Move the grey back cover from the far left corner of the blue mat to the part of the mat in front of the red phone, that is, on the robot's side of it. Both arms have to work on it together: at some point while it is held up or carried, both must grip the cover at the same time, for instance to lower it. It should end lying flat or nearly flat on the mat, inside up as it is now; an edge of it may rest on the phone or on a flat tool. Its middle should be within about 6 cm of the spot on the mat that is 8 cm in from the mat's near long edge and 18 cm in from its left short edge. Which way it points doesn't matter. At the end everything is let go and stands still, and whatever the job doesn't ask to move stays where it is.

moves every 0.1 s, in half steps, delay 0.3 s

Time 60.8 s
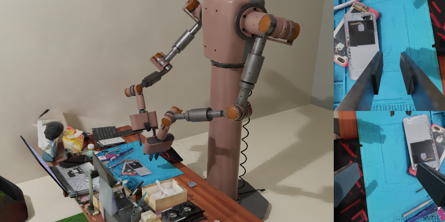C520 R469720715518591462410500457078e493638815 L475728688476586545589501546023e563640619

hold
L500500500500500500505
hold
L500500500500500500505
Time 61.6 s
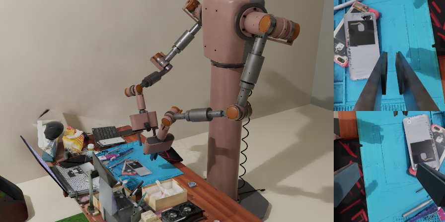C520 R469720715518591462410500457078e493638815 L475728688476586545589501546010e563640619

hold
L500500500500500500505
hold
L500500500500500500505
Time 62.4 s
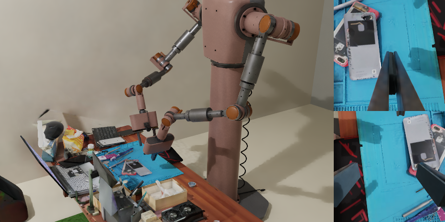C520 R469720715518591462410500457078e493638815 L475728688476586545589501546000e563640619

L489508490499498502540
L479510482497494503540
L469512474497492503539e500502519
L466514471497490503526e497502520
L465514473497488503506
L470518476494490504500
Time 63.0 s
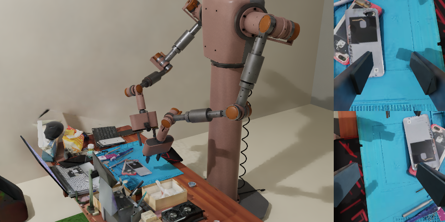C520 R469720715518591462410500457078e493638815 L473730686474586543588502548061e563640619

L476524479496492505500
L485520488497496503500
L496516494
L498506499
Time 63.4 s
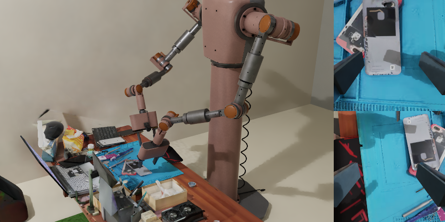C520 R469720715518591462410500457078e493638815 L467734680469587539584506554077e562639622

hold
hold
hold
hold
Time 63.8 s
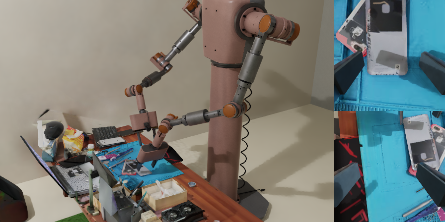C520 R469720715518591462410500457078e493638815 L466736679468587537583507555077e561639624

L494506498500496500500
L490512498499494502500
L490514498
L492514499
L496514499
L498512499
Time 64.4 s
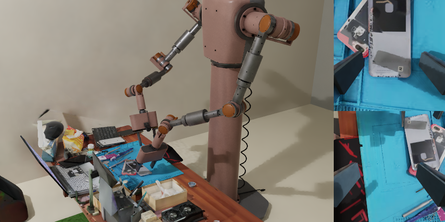C520 R469720715518591462410500457078e493638815 L464738679466587536582508557077e560639625

L500510500
L500510500
L499506502
Le494496494
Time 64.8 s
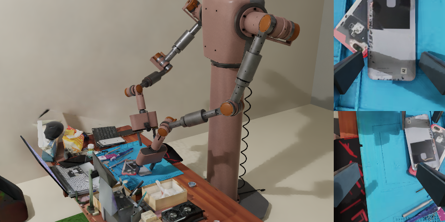C520 R469720715518591462410500457078e493638815 L463740679466587536582508557077e558638627

Le495496492
hold
hold
hold
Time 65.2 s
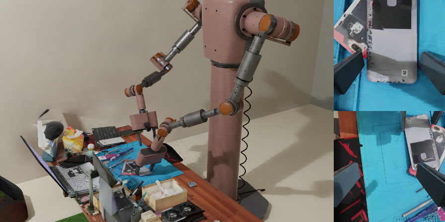C520 R469720715518591462410500457078e493638815 L463741679466587536581508557077e557638627

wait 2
L500502500
L500502500500498500495
L500500500500498500495
L500500500500500500490
L501500498500500500490
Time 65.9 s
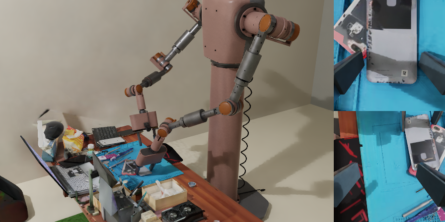C520 R469720715518591462410500457078e493638815 L463741679466587536582508557077e557637627

L500500500500500500490
L499500502500500500495
L500500500500500500495
L501494498500500500495
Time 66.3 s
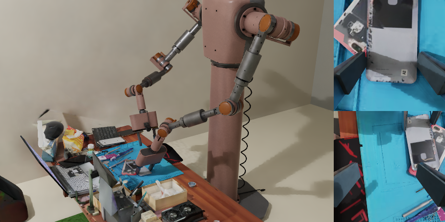C520 R469720715518591462410500457078e493638815 L463741679466587536581508558070e557637627

L500488500500500500505
L502472505499502497500
L509460510499506497500
L516458521499510496500
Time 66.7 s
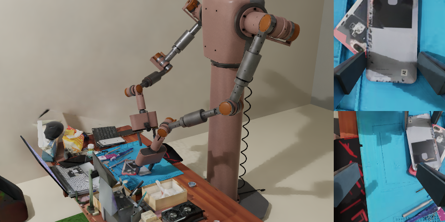C520 R469720715518591462410500457078e493638815 L462740678466587536581508558070e557637626

L527466527500512494500
L534476536499512491500
L534482540499514491500
L536488541498514493500
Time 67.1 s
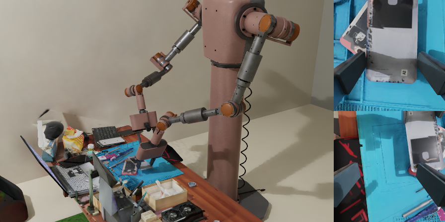C520 R469720715518591462410500457078e493638815 L465733681470588537584506554070e558638623

L536488541500512494500e513510522
L532488535499508496500e519512524
L525488530
L516490521
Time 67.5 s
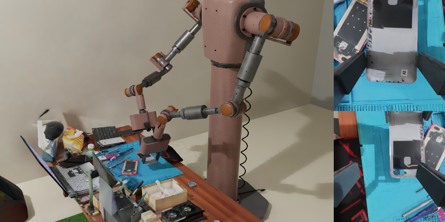C520 R469720715518591462410500457078e493638815 L473730688479590538589501546070e559638624

L510494512
L505496504
L502498501
L500500500
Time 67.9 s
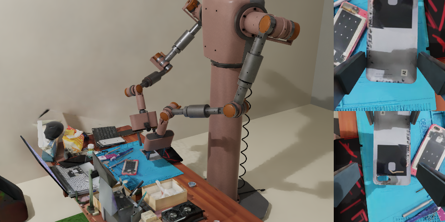C520 R469720715518591462410500457078e493638815 L477729693481590538590500544070e562640627

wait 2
R498512499
R497524497500502500500
R496524499
R498520499
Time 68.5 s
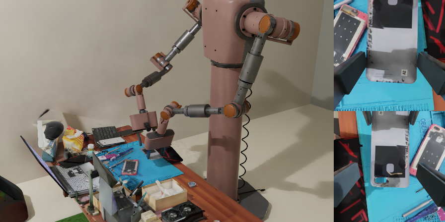C520 R469721715518591462410500457078e493638815 L477728694481590539590500544070e562640627

R498516499
R501512498
R502512501
R502512501
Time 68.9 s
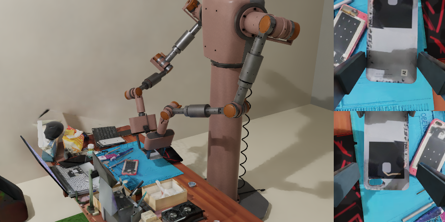C520 R467725715517591462409500458078e494639813 L477728694481590539590500544070e562640627

R502508501
hold
hold
hold
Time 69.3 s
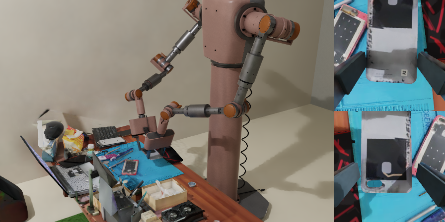C520 R467727715517591462409500458078e494639812 L477728694481590539590500544070e562640627

R500502500
R502504501
R502502501500502500495
R502500501500500500495
R500500500500500500490
R500500500500500500490
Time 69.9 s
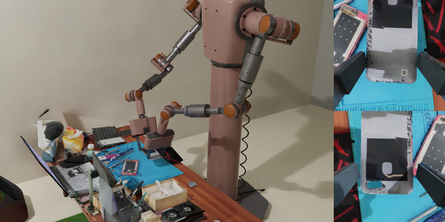C520 R468728715517591462409500458078e494639812 L477728694481590539590500544070e562640627

R500500500500500500490
R500500500500500500495
R500500500500500500495
R500504500500500500495 L500504500
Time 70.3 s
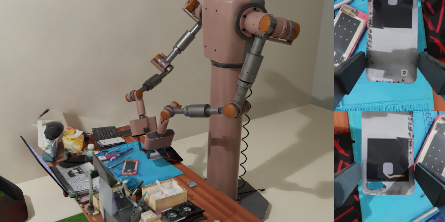C520 R468728715518591462409500459072e495639812 L477728694481590539590500544070e562640627

R500508500500500500505 L500508500
R500518500 L502518501
R502528501 L502528501
R504536501 L502536501
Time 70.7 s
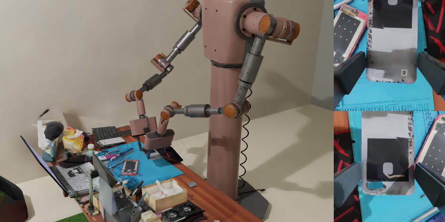C520 R468728715517591462409500458072e495639812 L477728694481590539590500544070e562640627

R504538501 L504540501
R504536501 L506536500
R504532501 L504532499
R502524501 L502526501
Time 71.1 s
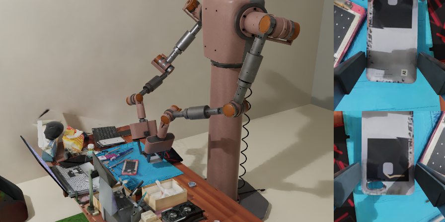C520 R468734715517591462409500458072e496640810 L478734694481590539590501544070e561640629

R502518501 L502520501
R503514499 L503514499
R501510498 L503510499
R500504500 L502504501
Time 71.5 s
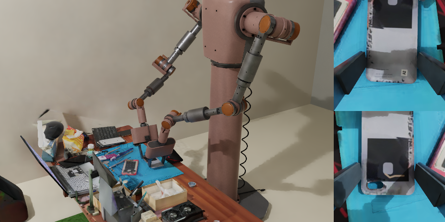C520 R469740715518591462409500458072e497640808 L479740695481590539590500544070e561640631

hold
Re510504497
Re510504497
hold
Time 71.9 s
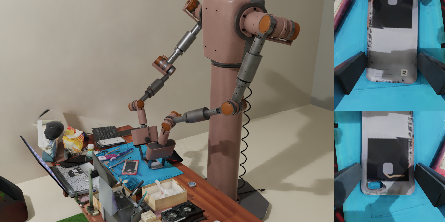C520 R470742715518591462409500458072e498641806 L479742695481590539590500544070e560640632

hold
hold
R500500500500500500514 L500500500500502500514
R500500500500500500506 L500500500500502500508
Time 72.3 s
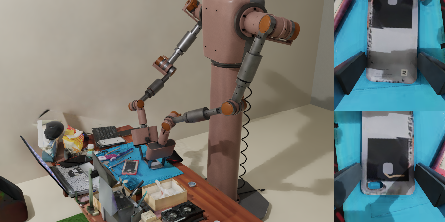C520 R470742715518591462409500458072e499641806 L479742695481590539590500544070e560640632

hold
hold
hold
hold
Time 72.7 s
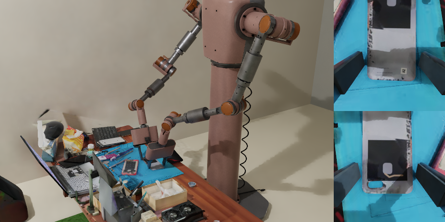C520 R469742715518591462409500458077e499641806 L479742695481590539590500543077e560640632

R500488500 L500488500
R499476502 L501476498
R495452509 L503452491
R491434518 L508436484
R485430529 L512430472
R481434536 L515432465
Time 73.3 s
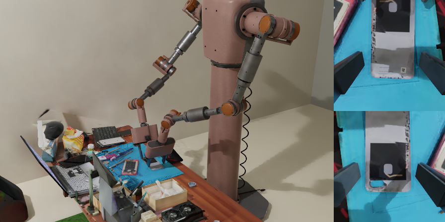C520 R470738715518591462409501458077e498641808 L479738694481590539590500543077e561640630

R480438537 L515440463e534510465
R483442534 L515444465e530508475
R487460523 L511460476
R493474514 L505472487
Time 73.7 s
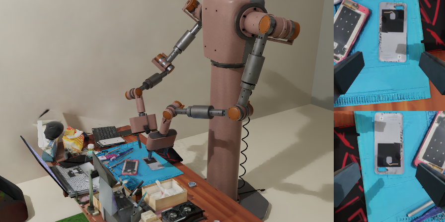C520 R467725721518591462409501458077e496640818 L481724688481590539590500543077e566641622

R496486505 L504488495
R497496501
hold
hold
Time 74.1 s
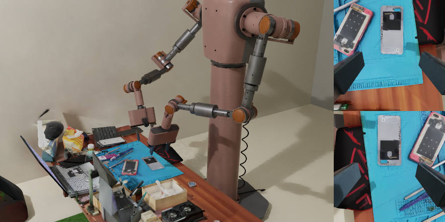C520 R465718725518591462409500458077e494639823 L483717685481590539590500543077e570642618

hold
hold
hold
hold
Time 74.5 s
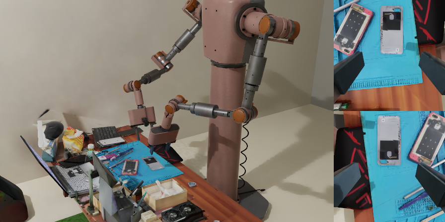C520 R465718725518591462409500458077e494639823 L483717684481590539590500543077e570642618

hold
hold
hold
hold
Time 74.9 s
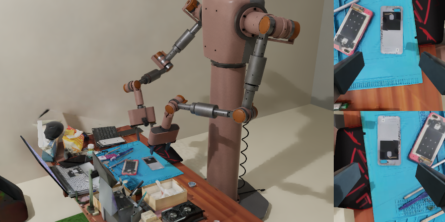C520 R465717725518591462409500458077e494638823 L483717685481590539590500543077e570642618

hold
hold
hold
hold
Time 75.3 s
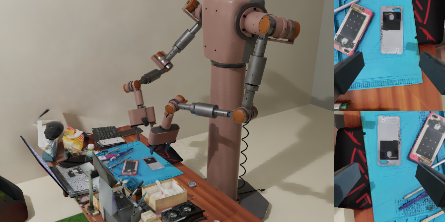C520 R465717725518591462409500458077e494638823 L483717685481590539590500543077e570642618

done
